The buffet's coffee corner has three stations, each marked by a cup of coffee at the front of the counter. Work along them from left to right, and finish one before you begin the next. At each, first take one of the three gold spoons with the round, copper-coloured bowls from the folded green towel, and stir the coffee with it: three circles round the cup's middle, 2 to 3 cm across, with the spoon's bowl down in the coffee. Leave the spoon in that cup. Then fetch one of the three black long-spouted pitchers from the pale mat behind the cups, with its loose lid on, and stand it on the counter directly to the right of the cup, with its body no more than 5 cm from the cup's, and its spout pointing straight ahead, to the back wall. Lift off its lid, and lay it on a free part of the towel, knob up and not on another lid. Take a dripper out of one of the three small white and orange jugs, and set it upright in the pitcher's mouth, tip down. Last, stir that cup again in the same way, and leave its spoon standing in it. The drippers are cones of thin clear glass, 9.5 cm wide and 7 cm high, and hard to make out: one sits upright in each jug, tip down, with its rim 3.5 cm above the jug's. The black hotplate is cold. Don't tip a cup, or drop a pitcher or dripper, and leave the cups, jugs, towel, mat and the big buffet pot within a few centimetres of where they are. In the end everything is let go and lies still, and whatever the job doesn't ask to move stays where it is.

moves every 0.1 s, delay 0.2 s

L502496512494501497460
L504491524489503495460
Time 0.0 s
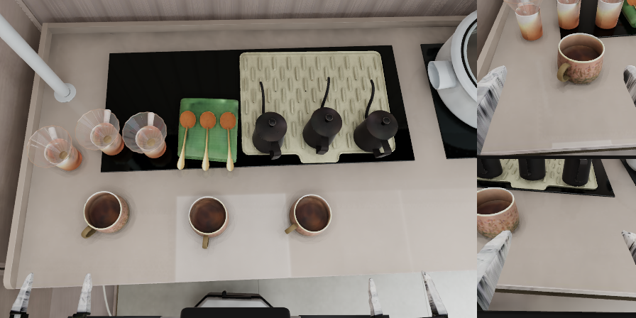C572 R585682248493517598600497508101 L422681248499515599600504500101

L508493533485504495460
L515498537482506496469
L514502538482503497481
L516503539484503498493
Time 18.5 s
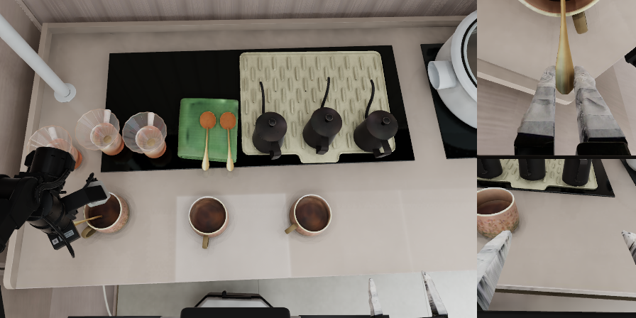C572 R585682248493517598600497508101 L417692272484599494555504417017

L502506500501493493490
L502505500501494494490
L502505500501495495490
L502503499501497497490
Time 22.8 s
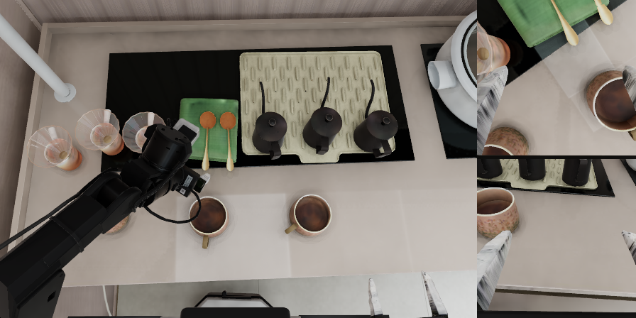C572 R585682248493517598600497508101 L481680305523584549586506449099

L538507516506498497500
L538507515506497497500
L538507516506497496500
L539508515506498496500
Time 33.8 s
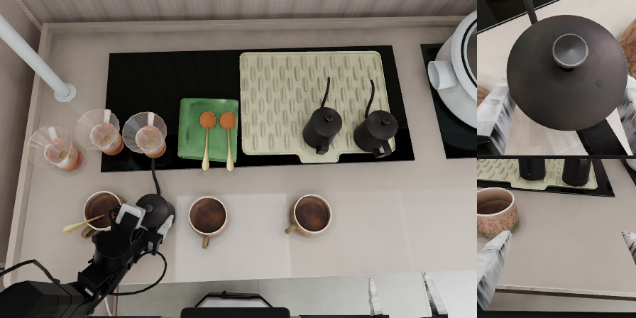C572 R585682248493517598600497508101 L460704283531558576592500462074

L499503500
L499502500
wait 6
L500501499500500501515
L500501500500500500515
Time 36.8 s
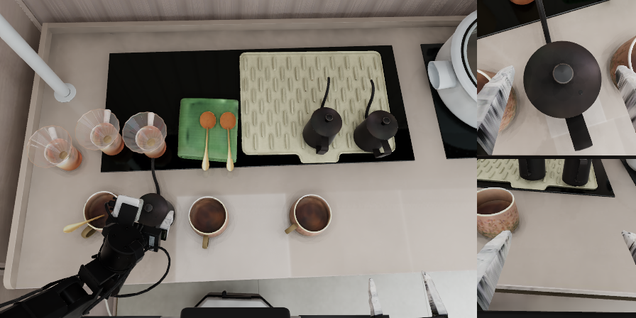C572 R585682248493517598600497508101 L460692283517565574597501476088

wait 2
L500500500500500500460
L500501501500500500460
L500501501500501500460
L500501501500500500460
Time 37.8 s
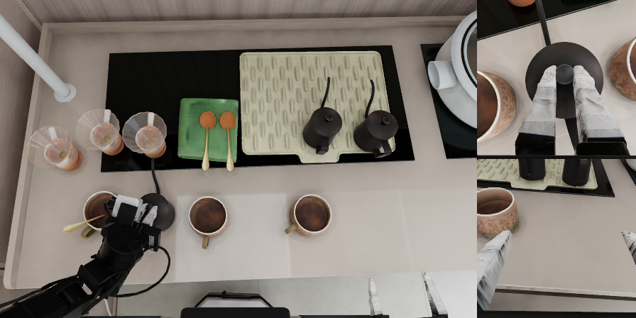C572 R585682248493517598600497508101 L460691283518564574597500477016

L500501500500500500484
L500492500
L500484500
L500473500
L501463501
L502472502503500498490
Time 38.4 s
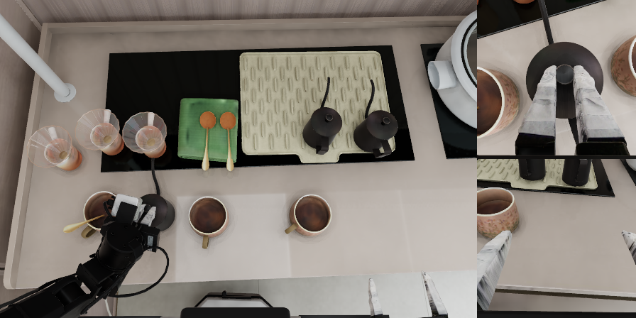C572 R585682248493517598600497508101 L459689283516566573597502476016

L502484502503500498490
L501495500
L500498499
L501498499
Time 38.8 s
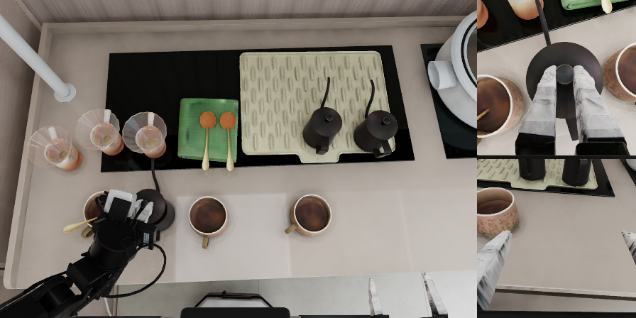C572 R585682248493517598600497508101 L459682283517565574597501476016

L501498500
hold
hold
hold
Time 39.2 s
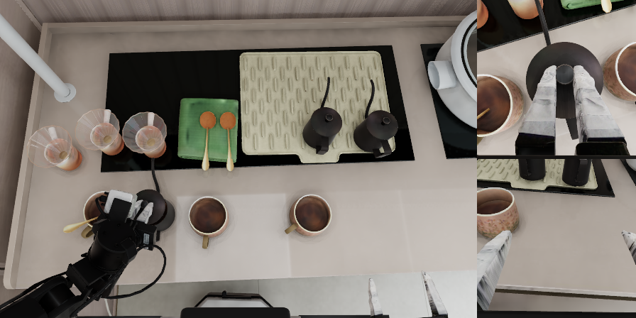C572 R585682248493517598600497508101 L460681283518565574597501476016

L505496510500497500490
L509492520500494500490
L515495529500493500490
L517503532499493501490
L516508533498493502490
L515510534497493503490
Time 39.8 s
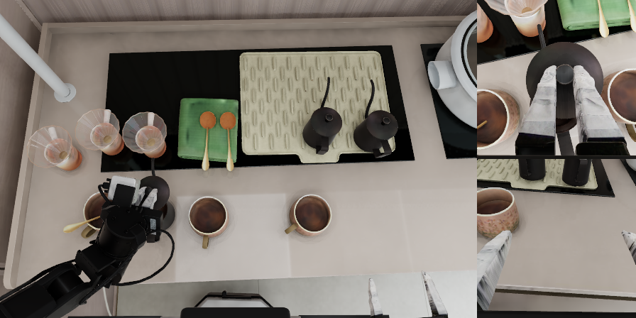C572 R585682248493517598600497508101 L463677291513562577599499484016

L514510535497492503490
L514510535498492502490
L514510535498492502490
L513511535498492502490
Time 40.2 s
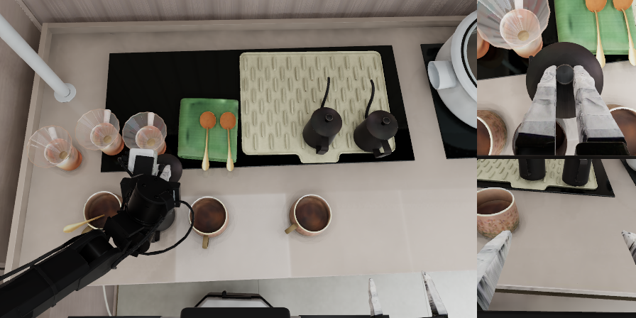C572 R585682248493517598600497508101 L468676303505563578600499494016

L514511536498492502490
L513511536498492502490
L513512536498492502490
L513514536498492502490
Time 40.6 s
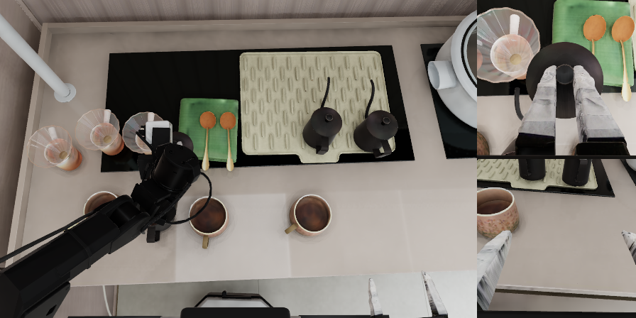C572 R585682248493517598600497508101 L473676315497563578600500505016

L512518536498492503490
L512522536498492503490
L505532521497492502490
L498542506497492502490
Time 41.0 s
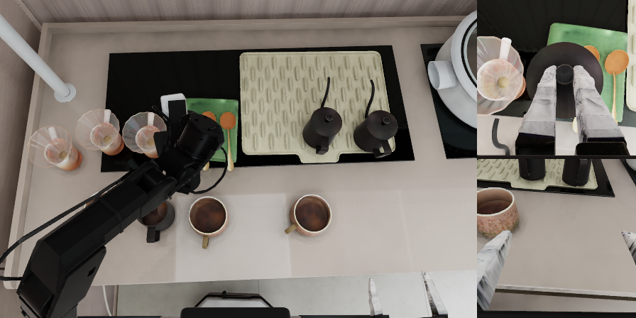C572 R585682248493517598600497508101 L478676327488562577599500515016

L492545492497492503490
L491538488498493502490
L494525490498496502490
L498520494499497501490
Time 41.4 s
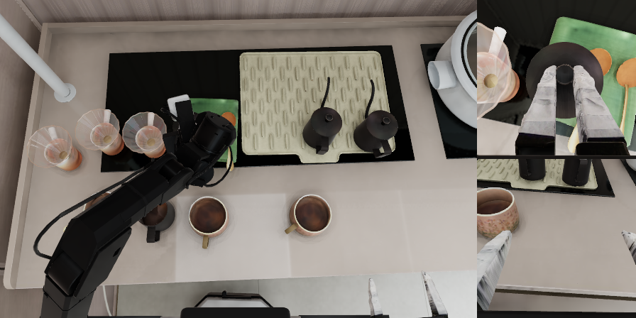C572 R585682248493517598600497508101 L477688330478563574596501527016

L499518497
L499520497499498501490
L498520497498498501490
L500515498
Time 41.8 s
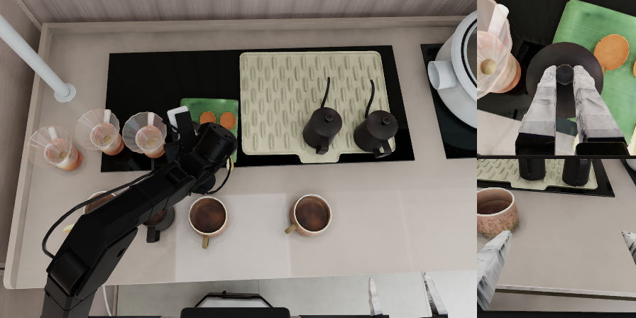C572 R585682248493517598600497508101 L476694327475563573595501531016

L500512499
L500512500
L500512500
L500513500
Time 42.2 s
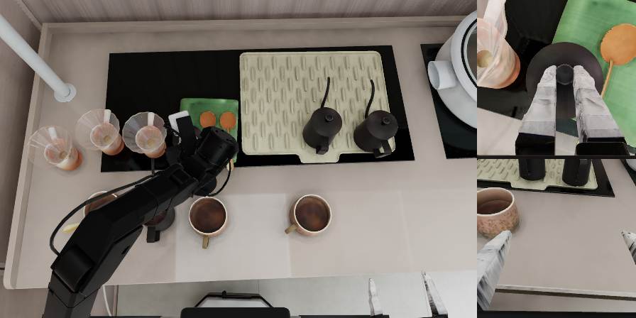C572 R585682248493517598600497508101 L476698327474564573595502533016

L499513500
L499511500
L499508499
L499505500
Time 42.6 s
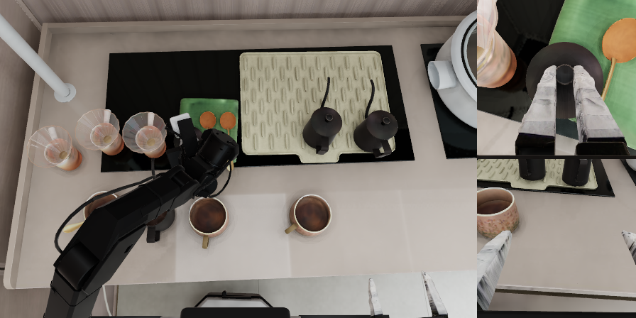C572 R585682248493517598600497508101 L476701327474564573595502533016

L499504500
L499503500
L500504500
L500503500
L500502500
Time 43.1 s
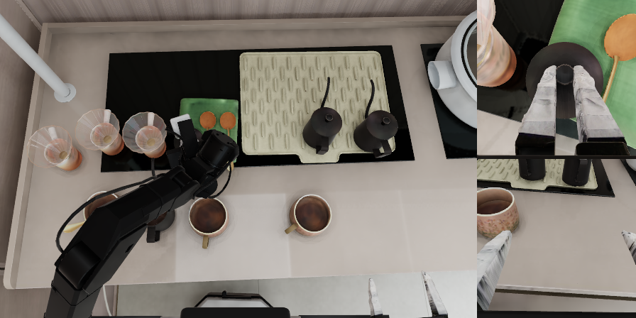C572 R585682248493517598600497508101 L476702327474564572595502533016

hold
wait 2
L500500500500499501519
L500500500500499501519
L500501500500500500515
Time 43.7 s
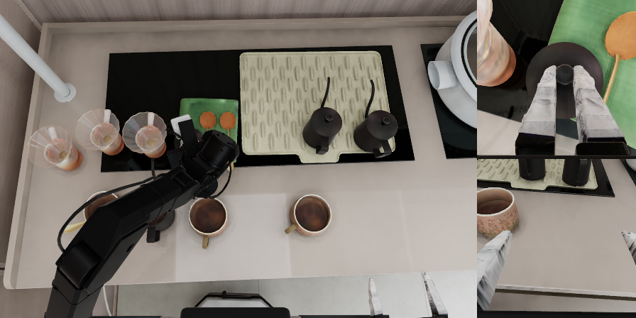C572 R585682248493517598600497508101 L476703327473564572594502533017

hold
hold
hold
hold
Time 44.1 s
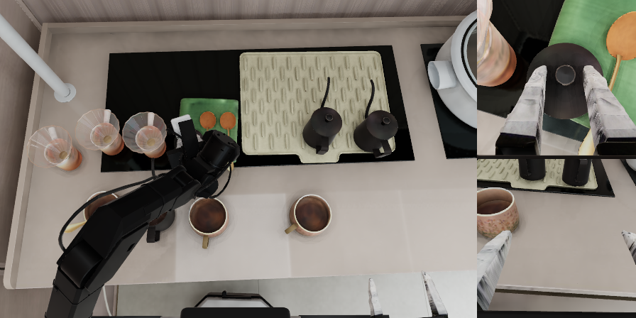C572 R585682248493517598600497508101 L476703327473564572594503533033

L501485496
L502471492
L507452495503499495505
L510440500505497490505
L509449514505497488500
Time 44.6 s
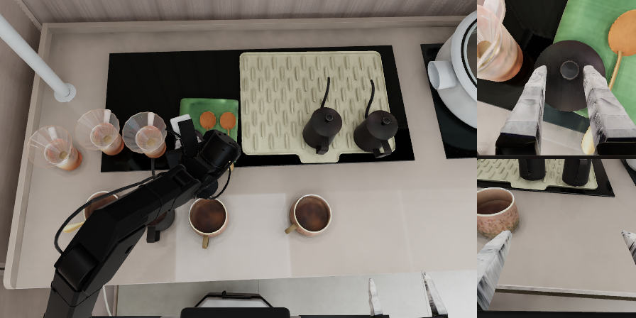C572 R585682248493517598600497508101 L475699325472565571594504533034

L507464526505497489500
L490481524503497490500
L474494518501496492500
L462498507501496493500
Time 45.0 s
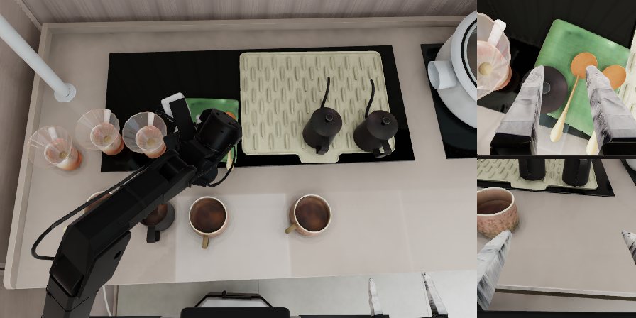C572 R585682248493517598600497508101 L479680330480564574592487536037

L459493501503496492500
L459491494504496491500
L459490491504496491500
L461490486504496491500
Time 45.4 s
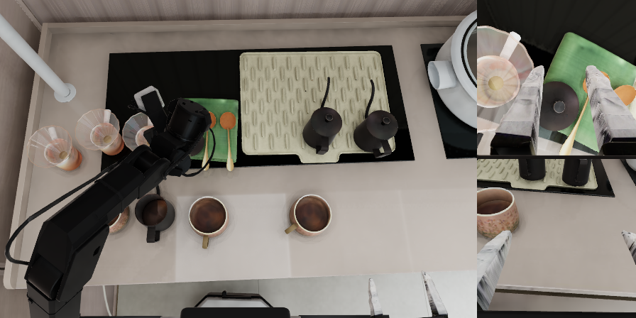C572 R585682248493517598600497508101 L468682333483565574589478539037

L461490483504496491500
L464491480504496490500
L467491479504495491500
L478491484503497494500
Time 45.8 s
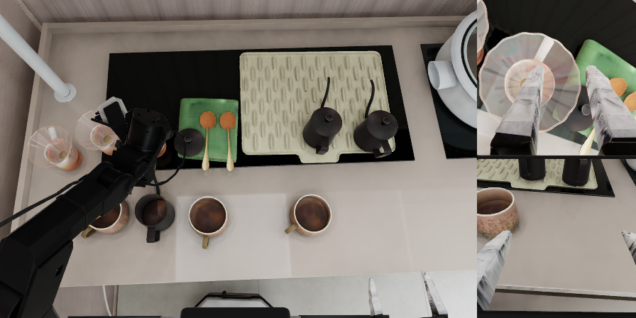C572 R585682248493517598600497508101 L455682328488565575585467542037

L484492486503498495500
L487494486502498495500
L486496486502498496500
L489495489502498496500
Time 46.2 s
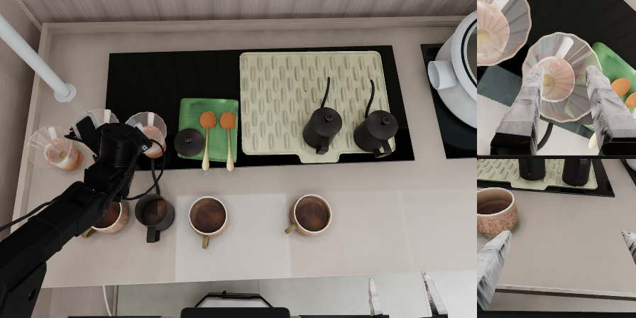C572 R585682248493517598600497508101 L448681322491564577580459544037

L492495492502499497500
L494496493
L495497493501499498500
L495497493501499497500
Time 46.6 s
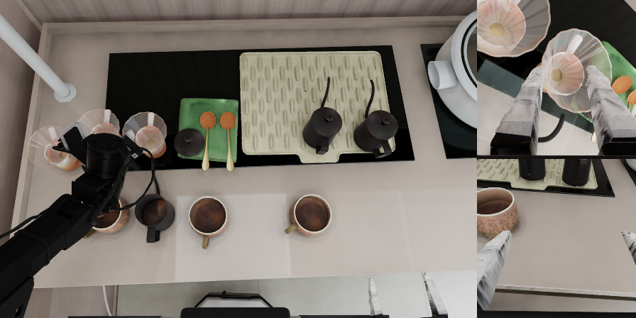C572 R585682248493517598600497508101 L445680318492563577578455544037

L495497493501499497500
L494497493501499498500
L496497495
L497497498
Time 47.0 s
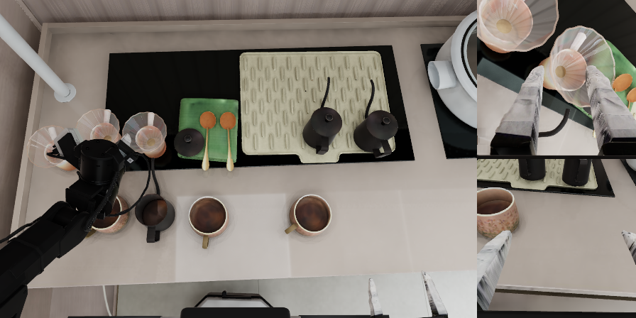C572 R585682248493517598600497508101 L443680315493563577576453545037

L499498500
hold
hold
hold
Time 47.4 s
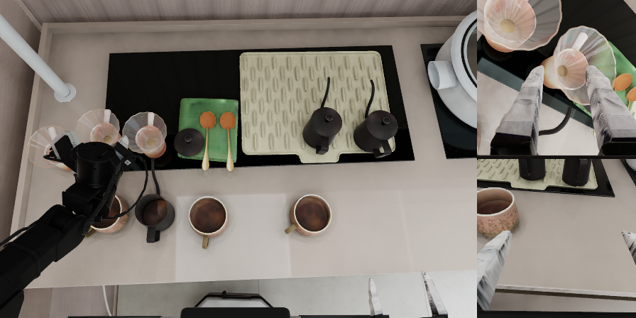C572 R585682248493517598600497508101 L442680314493563578576453545037

L502509502
L505518504
L506526507500500500500
L506532509
L504528511
L502524511497500501500
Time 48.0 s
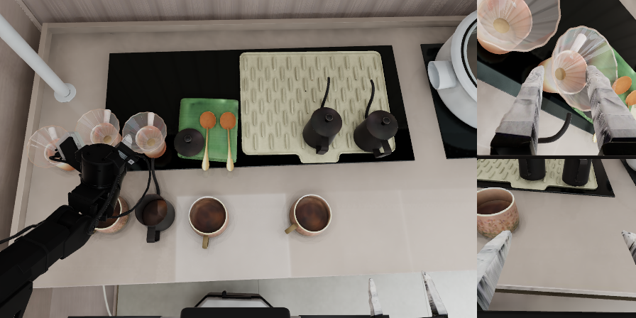C572 R585682248493517598600497508101 L443684317494560580575450544037

L501517510
L500513508
L500508505499500500462
L500505503499500500462
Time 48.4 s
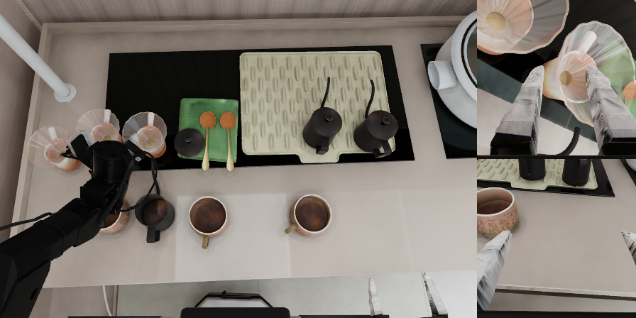C572 R585682248493517598600497508101 L444691320493561579575451545037

L500503501499500500476
L500502501500500500495
L500502501500500500495
L500502501500500501495
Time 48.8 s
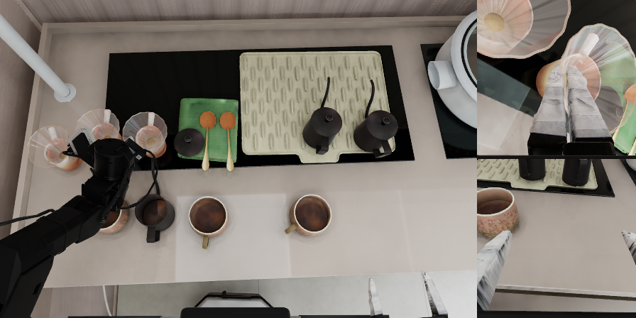C572 R585682248493517598600497508101 L444692321493562578575451545005

L500491500
L500481500
L501467500
L501454501
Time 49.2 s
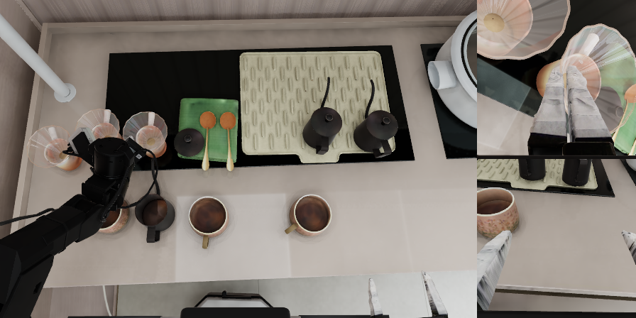C572 R585682248493517598600497508101 L444691321493563577575452546005

L501463502504500499496
L501477502504500499496
L501491500
L501496500
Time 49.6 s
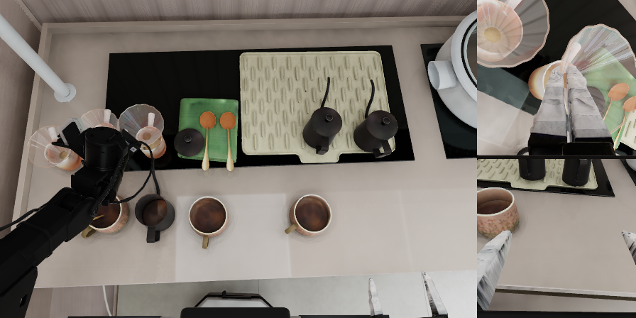C572 R585682248493517598600497508101 L444681321493563577575452546005

L501495500
L501495500
L501495500
L500496501
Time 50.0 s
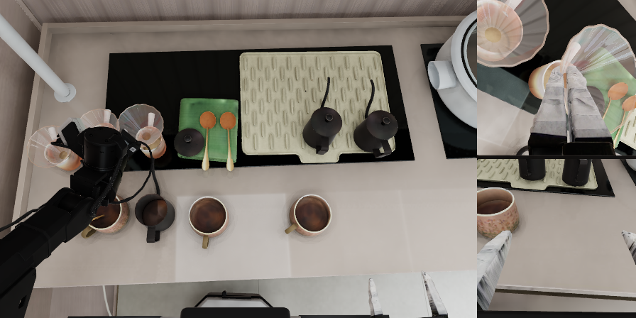C572 R585682248493517598600497508101 L444681321493563577575452546005

L500498501
hold
hold
hold
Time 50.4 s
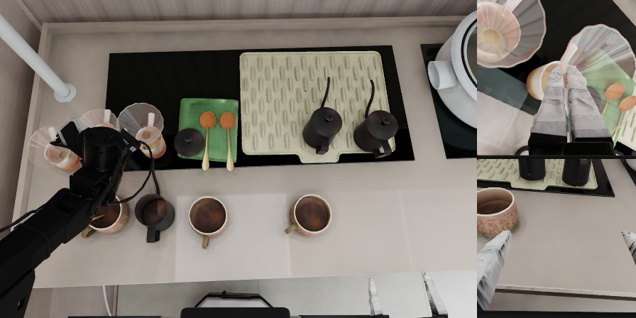C572 R585682248493517598600497508101 L444680321493562578575452545005

L501494490
L502487480
L504484470
L506483466501501498496
L506486464
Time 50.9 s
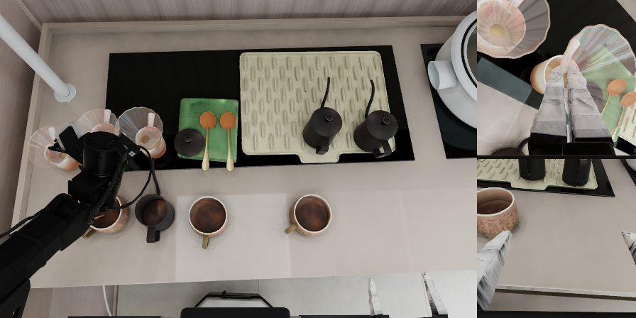C572 R585682248493517598600497508101 L444678317492563577575453546005

L506488463
L506492463
L507494463
L507498463
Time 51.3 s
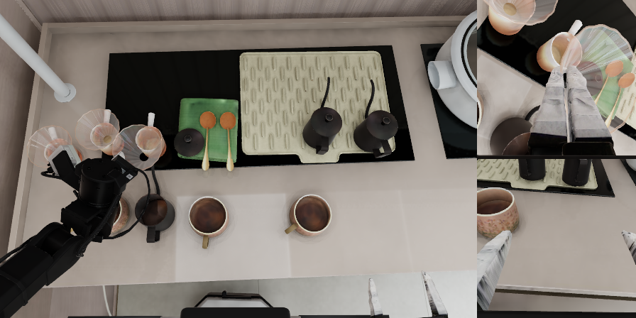C572 R585682248493517598600497508101 L446674304492562578574452546005

L507501462
L507506463
L506508466499503499496
L505506477499503499496
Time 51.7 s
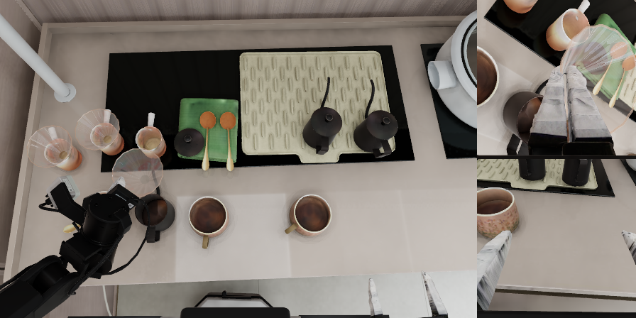C572 R585682248493517598600497508101 L448674291492562578574451546005

L504507482
L503509485
L503511485
L502509488
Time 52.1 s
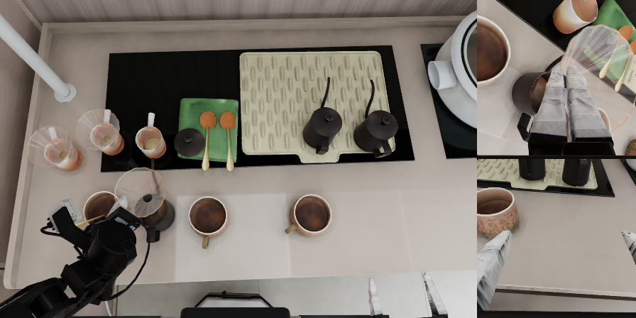C572 R585682248493517598600497508101 L449677283494562578574451545005

L502506492
L501506495
L501507497
L500509497
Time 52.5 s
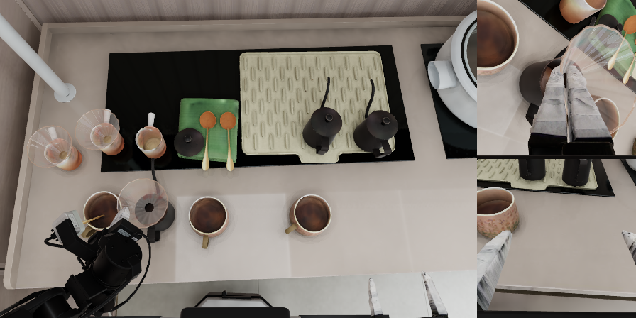C572 R585682248493517598600497508101 L449680279494562578575451545005

L500510497
L500510497
L500507497
L501505498
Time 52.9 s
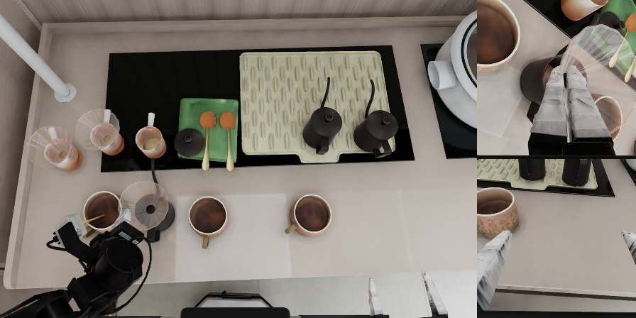C572 R585682248493517598600497508101 L450682278495562578574450544005

L501503499
L500503500
L500503500
L500503500
